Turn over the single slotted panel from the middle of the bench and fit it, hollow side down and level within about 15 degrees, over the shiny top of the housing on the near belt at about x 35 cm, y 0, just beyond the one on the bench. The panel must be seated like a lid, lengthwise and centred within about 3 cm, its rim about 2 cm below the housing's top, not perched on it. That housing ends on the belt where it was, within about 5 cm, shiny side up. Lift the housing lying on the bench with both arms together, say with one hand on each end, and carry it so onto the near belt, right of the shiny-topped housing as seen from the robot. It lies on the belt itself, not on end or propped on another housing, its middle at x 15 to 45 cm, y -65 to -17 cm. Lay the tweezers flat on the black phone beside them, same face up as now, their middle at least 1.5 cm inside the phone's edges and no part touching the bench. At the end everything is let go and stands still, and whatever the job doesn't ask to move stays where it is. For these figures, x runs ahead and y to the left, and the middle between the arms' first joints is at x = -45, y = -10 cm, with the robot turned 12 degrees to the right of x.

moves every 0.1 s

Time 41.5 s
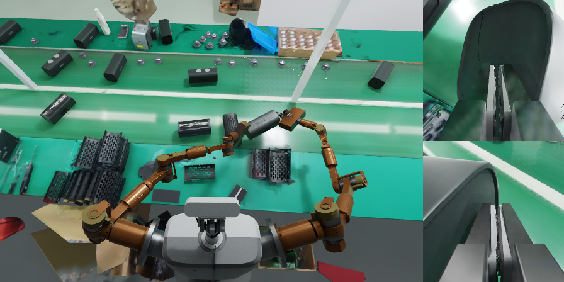C563 R602813460434541563568499573000e659784330 L551817428545571554547430554001e439765356

R502511503500497500505 L511508502501498499500
R501508502500497501505 L509506501
R499509501500497501505 L507507500e508493499
R498512500500497500505 L506510501500499499500e508493499
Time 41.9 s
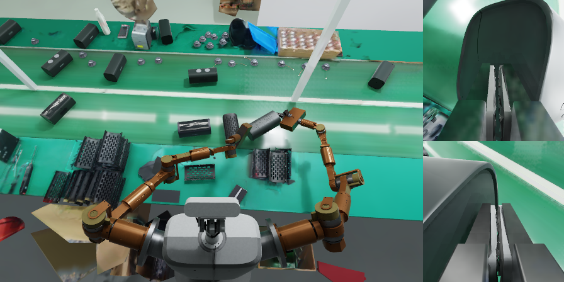C563 R603818462432541561567499575000e656785333 L553821429544571555545429554001e444764354

R497513500500497500505 L505511502501498500500
R497514501500497500505 L505511501
R497514500500497500506 L505511500500498499500
R497514500500497500506 L505511500
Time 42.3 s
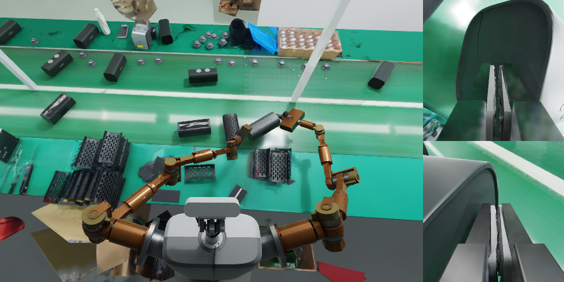C563 R604823463431541560565499576000e652785336 L554826429542571556544429556001e448764351

R496510500500497500505 L505509500e508495497
R495511500500497500505 L503509500500499499500e506494499
R495513499500497500505 L502510501
R494514499500497500505 L502512501501499500500
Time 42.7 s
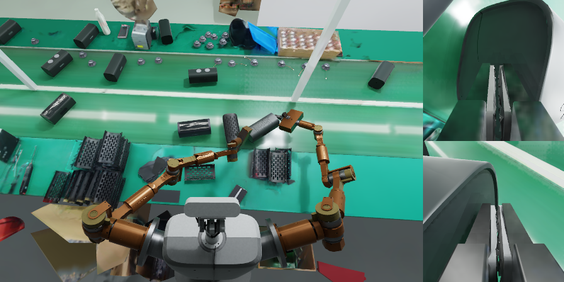C563 R604827464430541558564499577000e648785339 L555831429542571557543429556001e450763350

R494512499500498500505 L501510500
R495509498500498500505 L501506501
R496506498500498500505e491503503 L502504501
R496505497500498500505e491503502 L502503501
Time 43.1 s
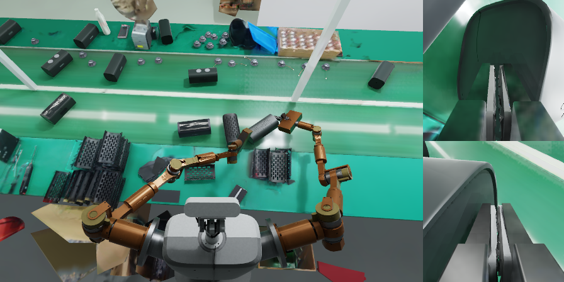C563 R603831465429541558563499578000e644786341 L556835428542570557543429556001e452761349

R496505497500499501505 L502502501
R499504498500499500506 L499501499
R501501500500498500506 L496499497
R502500501500498500505 L493499496
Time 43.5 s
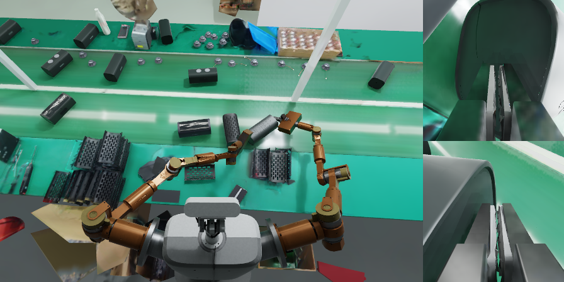C563 R603834464428541556561500579000e643786342 L556835426543570557543428555001e451760351

R505500503500499500505 L492499497
R503492503500499500505 L495492499
R501484502500500500505 L498485500e492501505
R502475501500500500505 L498475501e489499508
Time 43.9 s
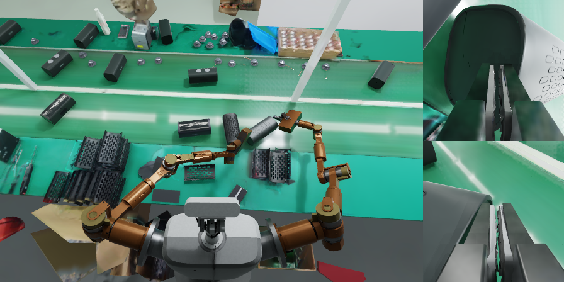C563 R602828465427540555560500580001e644784342 L554830427543569558542428555001e445759356

R503466502501500500505 L497468498
R503460495501500500521 L491460494500499500531
R502456488500500500521 L486453490500499500531
R502472490500500499506 L488468492500500500511e479504509
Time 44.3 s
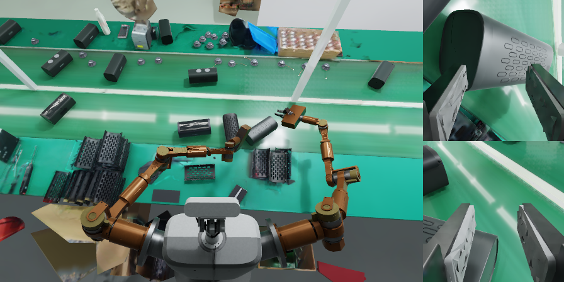C563 R603812462427540555560500580022e652783338 L551813424543569558542428555032e438754363

R502489495 L493485496e489515499
R501497497e498503498 L494496496
R500497498e497504498 L496494496
R500497498 L497493497
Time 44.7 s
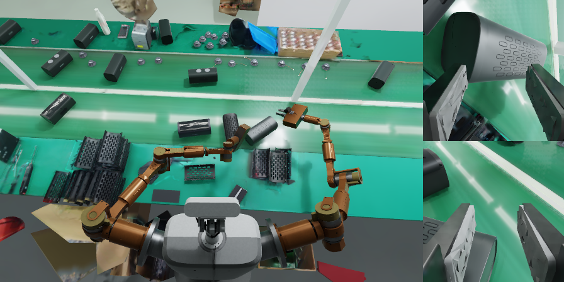C563 R604810461427541555560499580022e654783337 L549810421543570557542429556032e434758363

R499498498 L497494498e497509497
R500498498 L497495498e497511496
R500498498 L496497498
R500497499 L498496498
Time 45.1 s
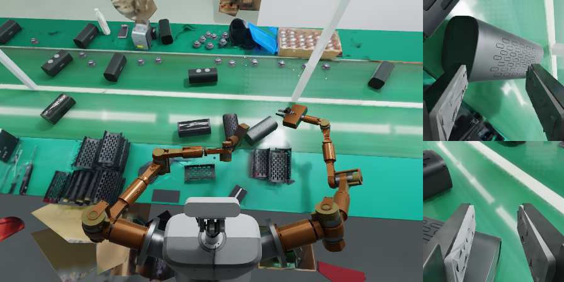C563 R603809460427541555560500580022e654783336 L547808421543570557542428556032e433760363

R500498499 L498497499
R500498499 L498497499
R500499499 L498497499e499508497
R501499499 L498497499e499509496
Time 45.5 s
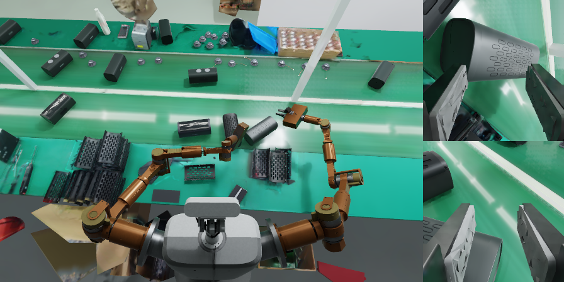C563 R603809460427541555560500580022e655783336 L546806421543569558542428555032e432760363

R501499499 L498499499
R500498499 L499499498
L499498499
R500499500 L499498499
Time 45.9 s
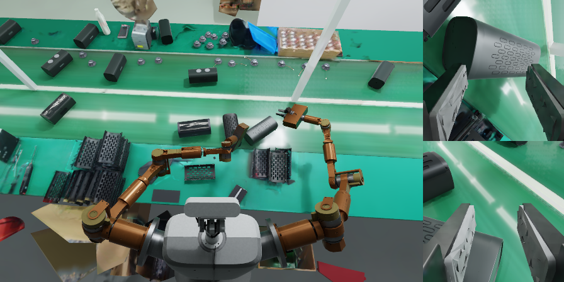C563 R603808459427541555560500580022e655783335 L546806420543570558542428556032e432761362

R501499500 L499498499
R500499499 L499498499
R500499499 L498498500
R500499499 L499498499e499506497
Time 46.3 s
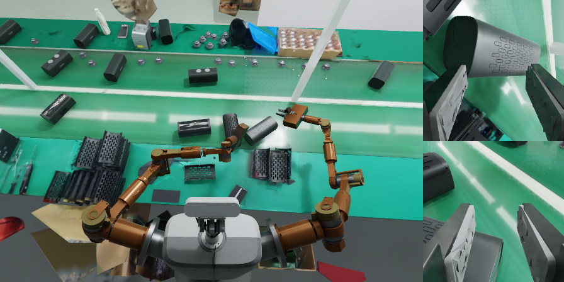C563 R603808459427541555560500580022e655783335 L546805419543570558542428556032e432761362

R500498499 L499498499e500506497
hold
Re496503500 L499499499
R500500499 L499499499
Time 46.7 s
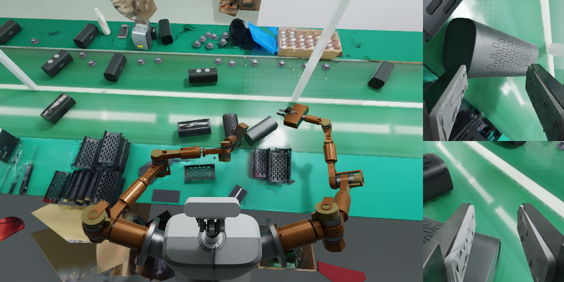C563 R604807459427541555560499580022e655783335 L545804419543570558542428556032e431763362

hold
hold
hold
hold
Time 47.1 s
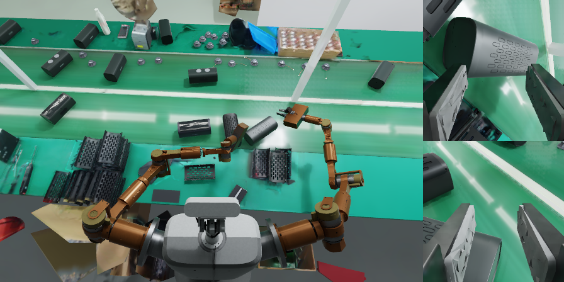C563 R604807459427541555560499580022e655783335 L545804419543570558542428556032e431763362

L494501505499498500500e498500501
L478504516494494501500e493500503
L458509527487489501500e487500505
L441514533480486501500e482500507
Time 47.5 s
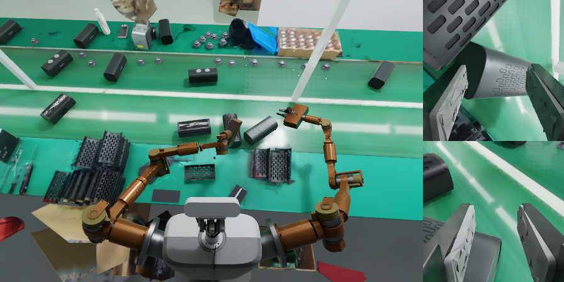C563 R604807459427541555560499580022e655783335 L533806427536578552536437569032e427763364

L429518530474484501500e478500509
L424519520468485498500e474500509
L427515506465488494500e471501509
L436507493463491489500e469501508
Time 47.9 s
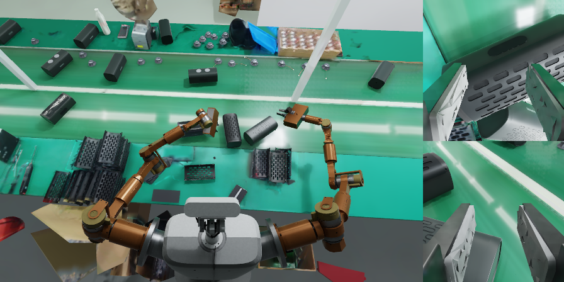C563 R604807459427541555560499580022e655784335 L503813433533593516518478596032e416763367

L447496484463494484500e470501507
L457485480466497480500e471501506
L468474480471500477500e474502504
L474466482476502475500e477502503
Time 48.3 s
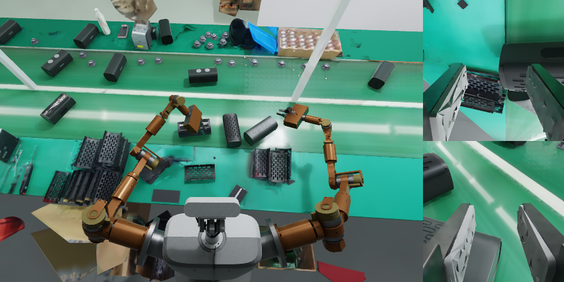C563 R604807459427541555560499580022e655784335 L486806424558577473517521596032e405764370

L480465486482502477500e480502502
L485471491488502482500e485501501
L490482496494501489500e491500501
L496493498498500496500e496500500
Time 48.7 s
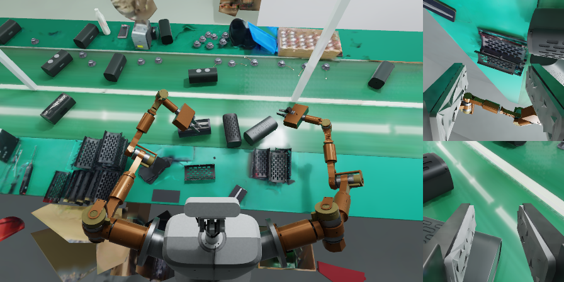C563 R604807459427541555560499580022e655784335 L480796421572557462524531592032e399764370

hold
hold
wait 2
R489502490500499498500
R479504481500497495500
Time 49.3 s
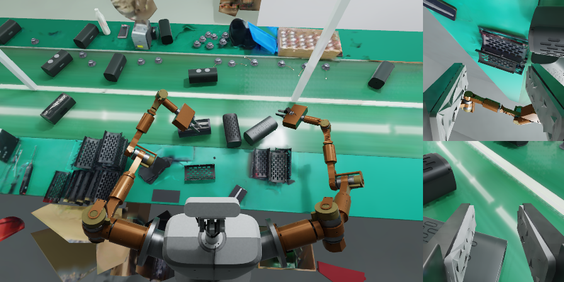C563 R602807458427541555560499580022e655784334 L480796421573557462524531592032e399764370

R476505476500496493500
R475506476500497493500
R475506476501497493500
R483505483501498496500
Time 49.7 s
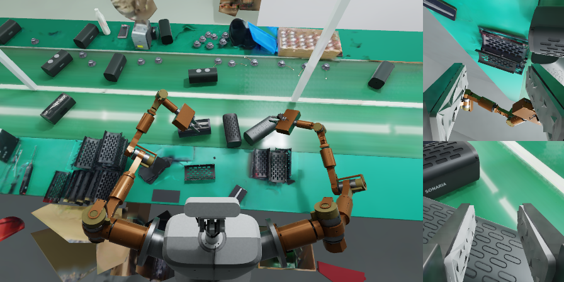C563 R589809447429549551555493583022e658786328 L480796421573557462524531592032e399764370

R484504483500498496500
R478505479500497494500
R474505476501496493500
R483504483500498495500
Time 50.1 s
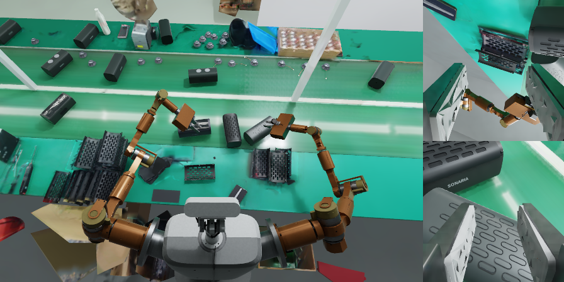C563 R580811439431554548551489585022e660787326 L480796421573557462524531592032e399764370

R484503484500498496500
R478505479501497494500
R475505476501497493500
R483503484500498495500
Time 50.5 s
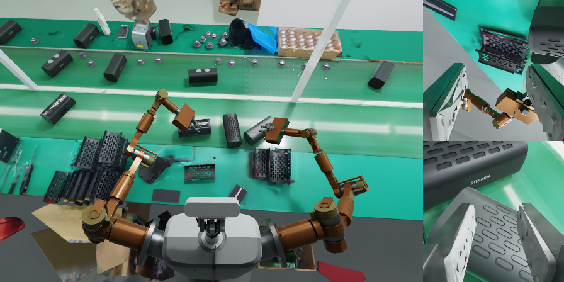C563 R572812431434559547547484587022e660787325 L480796421573557462524531592032e399764370

R483503484500498496500
R478504479500497495500
R474505476501496493500
R482503484501498495500
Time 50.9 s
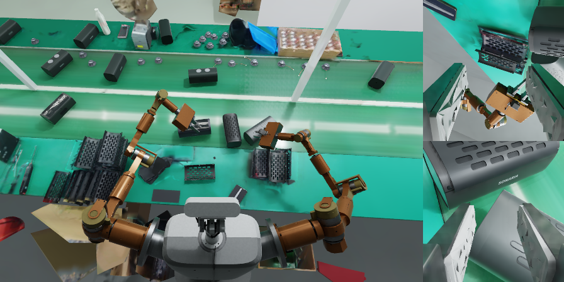C563 R563815422438564544542481588022e659788325 L480796421573557462524531592032e399764370

R482503484500498496500
R477504479500497494500
R475505476501496494500
R483503484501497496500
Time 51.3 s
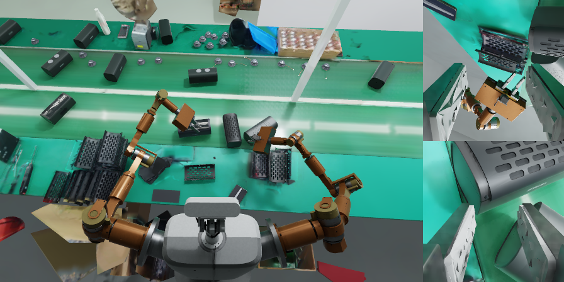C563 R554816414441569542537477590022e656789327 L480796421573557462524531592032e399764370

R483503484500498495500
R477504479500498494500
R472504476501496494500
R483503485501497496500
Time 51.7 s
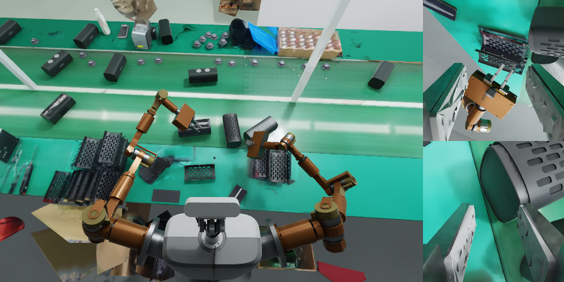C563 R545818406445573540532474591022e650791330 L480796421573557462524531592032e399764370

R482503484500498496500
R478505479500498494500
R473504475501496493500
R482502484501497496500
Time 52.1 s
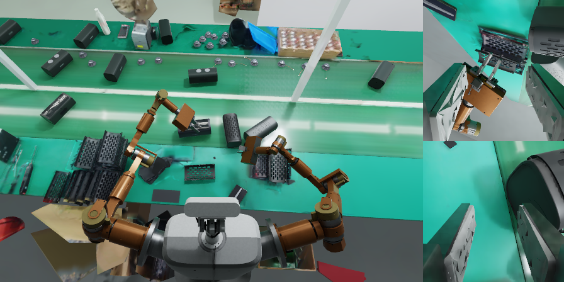C563 R538820399450577538527472592022e644793333 L480796421573557462524531592032e399764370

R481502484500498496500e479509503
R477504479500497494500e471511504
R472504475500496494500
R482502483500498496500
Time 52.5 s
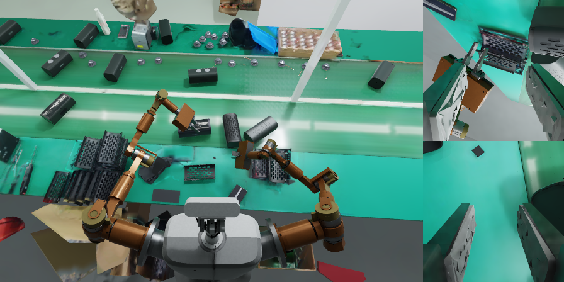C563 R528822390454581536521470593022e633796335 L480796421573557462524531592032e399764370

R482502483501498496500
R478505479501497494500
R472504475500496494500e462510501
R481502484500498496500e470511496
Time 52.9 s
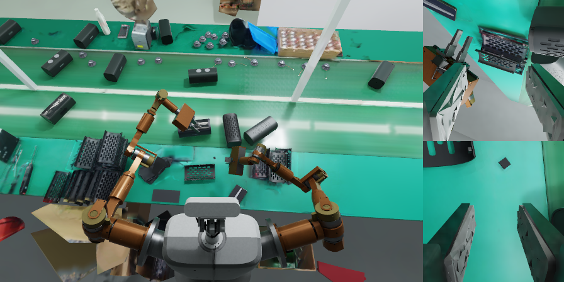C563 R519823382460585535515468594022e622799337 L480796421573557462524531592032e399764370

R481503483500498496500
R478504479500497494500
R472504475500496494500
R481502484501498496500e470508492
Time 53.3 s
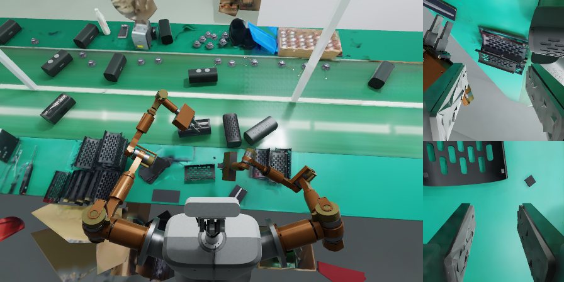C563 R510824374465587534509467594022e609801338 L480796421573557462524531592032e399764370

R482502483501498496500e469510489
R477505477500497494500
R474505475500496494500
R482502484500498496500e471505490
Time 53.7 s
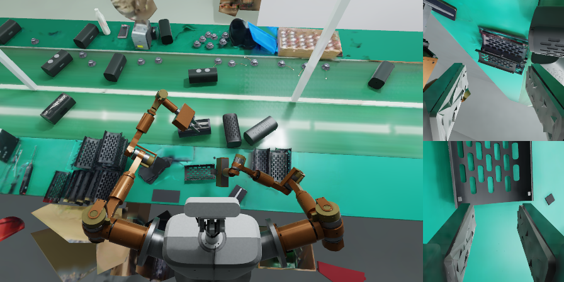C563 R501826366470590533503466594022e596803335 L480796421573557462524531592032e399764370

R486502487500498496500e475507486
R485503486500498496500
R486502487500498497500
R490502491
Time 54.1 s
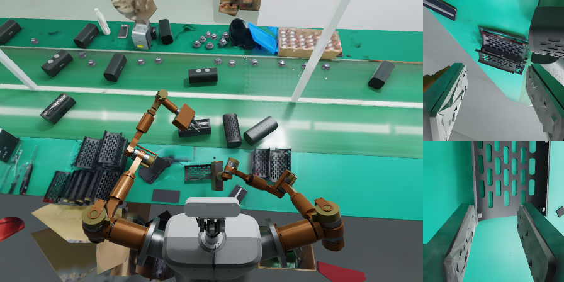C563 R496827361474591532499466594022e588804332 L480796421573557462524531592032e399764370

R492501493500499498500e486504489
R493501494e486505487
R494501494
R496501496500500499500
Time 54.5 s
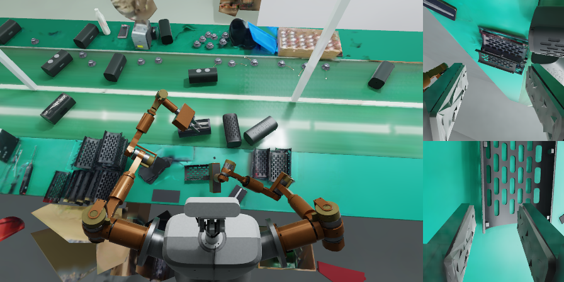C563 R493828359476591532498466594022e583805329 L480796421573557462524531592032e399764370

R496501496
R496501496500499499500
R497501496
R497500497e492503491
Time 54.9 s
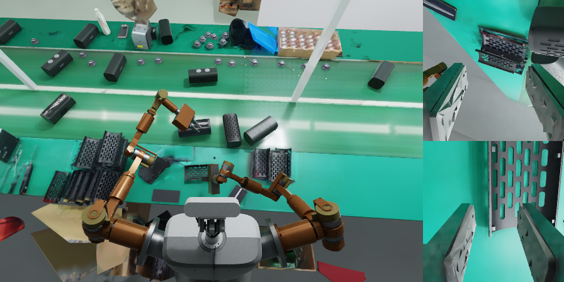C563 R492828357476592532497466594022e581805328 L480796421573557462524531592032e399764370

R498500499e493503492
R499501499
hold
hold
R497513503500500499500
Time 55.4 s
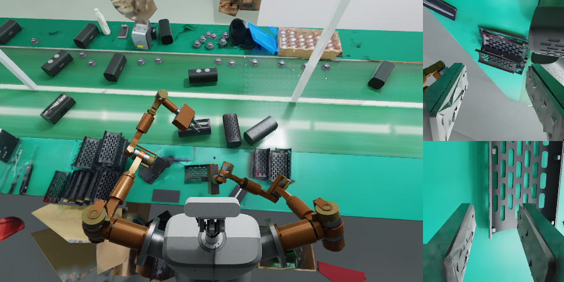C563 R491829357477592532497466594022e580806326 L480796421573557462524531592032e399764370

R493525507
R492530509
R492533509500500499500
R494527507
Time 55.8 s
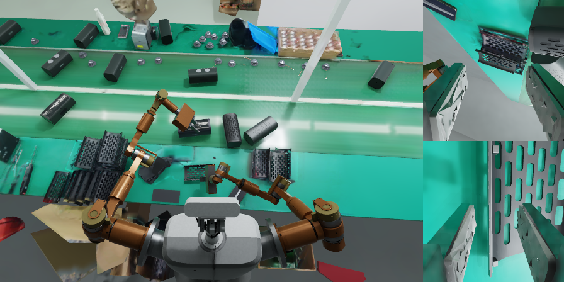C563 R488841361478592532496466594022e581807324 L480796421573557462524531592032e399764370

R495520506
R496518506
R497514504
R498509502
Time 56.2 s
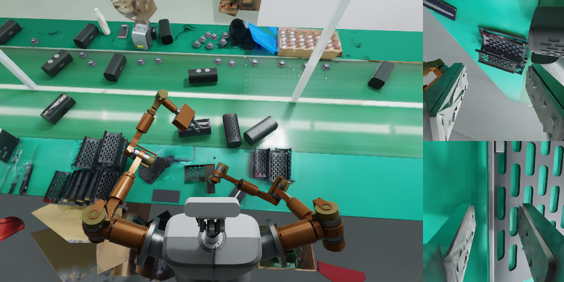C563 R486848363478592532496466594022e581807324 L480796421573557462524531592032e399764370

R499504501500500499478
R500501500500500499478
hold
hold
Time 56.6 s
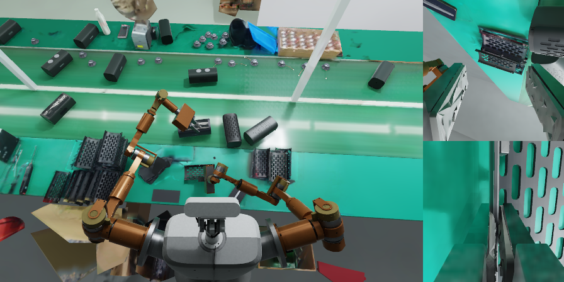C563 R486848364479592533496466594001e580807324 L480796421573557462524531592032e399764370

hold
hold
R500495500
R500489500
R500478500
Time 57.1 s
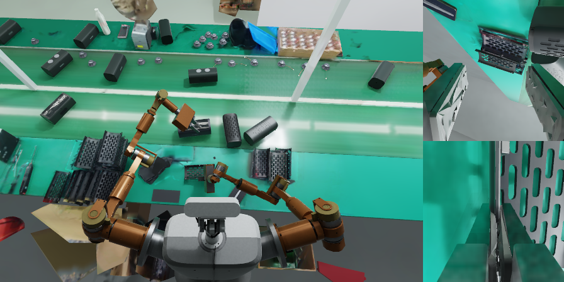C563 R486845363479592532496467594000e580807325 L480796421573557462524531592032e399764370

R499470500
R499480501
R499495500
hold
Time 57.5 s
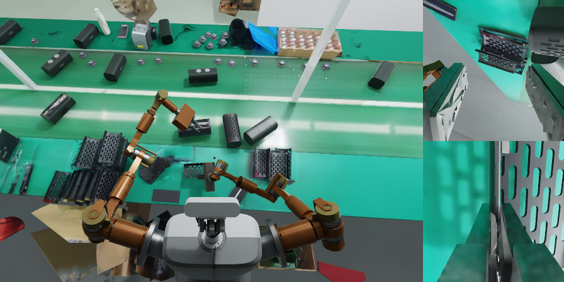C563 R486838364479592533496466594000e578805327 L480796421573557462524531592032e399764370

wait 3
R507495506508500499500
R513489511516500497500
R515488513519499496500
R515488513519499496500
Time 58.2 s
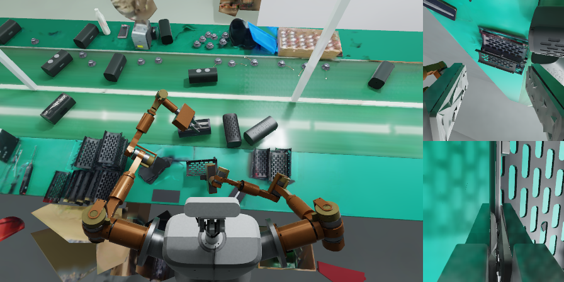C563 R490836367482586548494450586000e581806327 L480796421573557462524531592032e399764370

R515488513518500496500e510505496
R515487514518500496500e510506494
R515488513518499496500
R515487513519499496500
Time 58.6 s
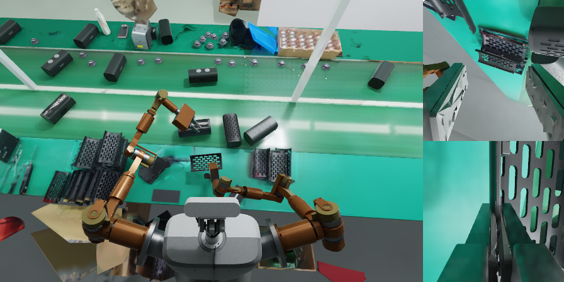C563 R497829373488568572489427567000e587807327 L480796421573557462524531592032e399764370

R515487513519500496500
R515487513518500496500e513510486
R515486514518499496500e515513480
R516488512518499496500
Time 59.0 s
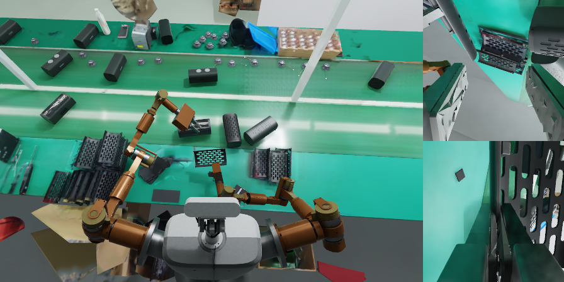C563 R503825378490550586484414548000e592810323 L480796421573557462524531592032e399764370

R516485516519500496500
R515483518519500496500e517507489
R515480521518499496500e518509485
R517481522517500496500
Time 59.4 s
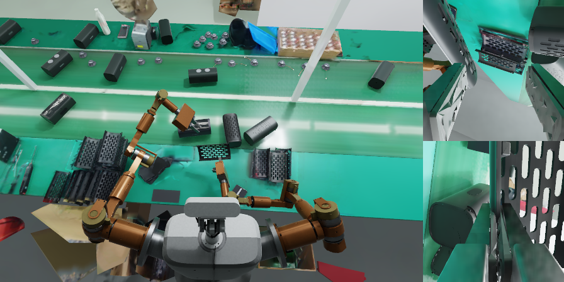C563 R510816386492521597477405519000e600812321 L480796421573557462524531592032e399764370

R518475529518500496500
R517470534519499496500e520499502
R517467538519500496500e519500498
R518468539518500496500
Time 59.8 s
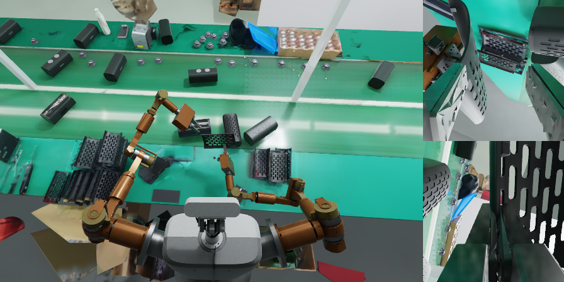C563 R517803400491494599471405492000e608810323 L480796421573557462524531592032e399764370

R510480524510500497500
R503494507e502501498
Re500504493
hold
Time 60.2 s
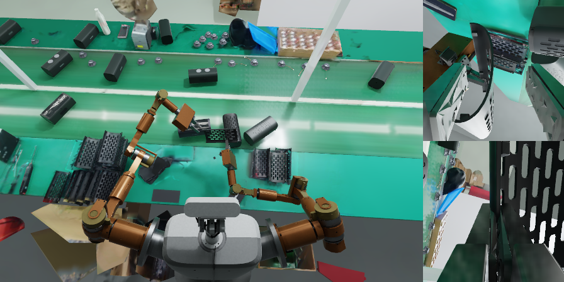C563 R519800405491489599469406487000e610809325 L480796421573557462524531592032e399764370

hold
hold
R492495505500500501500
R486491508
R487491507500499502500e487506490
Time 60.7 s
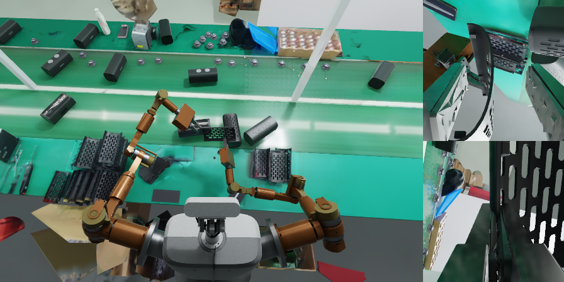C563 R516797407491488599471405486000e606809326 L480796421573557462524531592032e399764370

R485490508e484507488
R482488510
R486491507
R493494504
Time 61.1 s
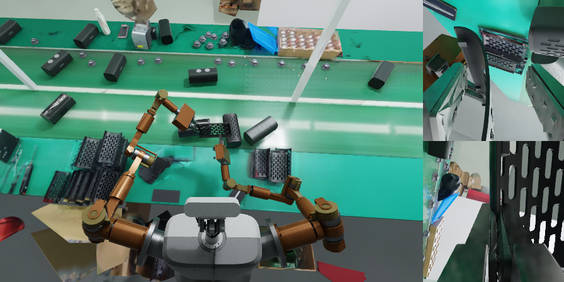C563 R510793410490488599471405486000e600810324 L480796421573557462524531592032e399764370

R498498502e496503493
Re497504492
hold
hold
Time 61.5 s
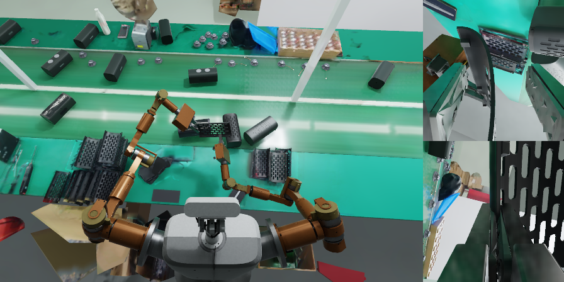C563 R510793410491489599472405486000e599810323 L480796421573557462524531592032e399764370

hold
L500500500500500500468
L500500500500500500468
L500500500500500500488
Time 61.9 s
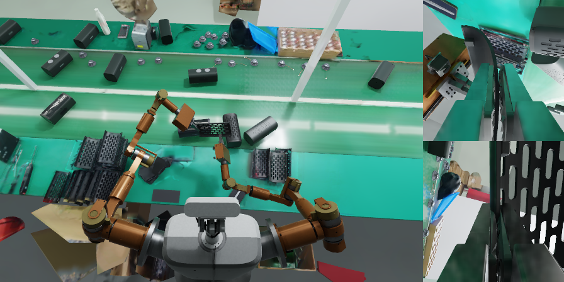C563 R510793410491488599471405486000e599810323 L480796421573557461524532592002e399764370

hold
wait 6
R500500500500500500526
R500500500500500500526
R499500499500500499511
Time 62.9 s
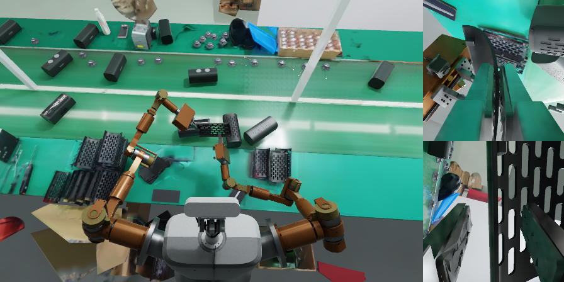C563 R510793410491488599472405486026e599810323 L480796421573557462525530592002e399764370

hold
hold
hold
R504503488
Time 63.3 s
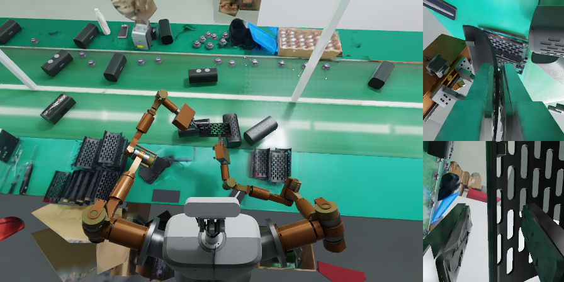C563 R510793410491488599472405486026e600811322 L480796421573557462524531592002e399764370

R507506477
R510509472500500500524
R513510470500500500524
R512511473499500500507e512511472
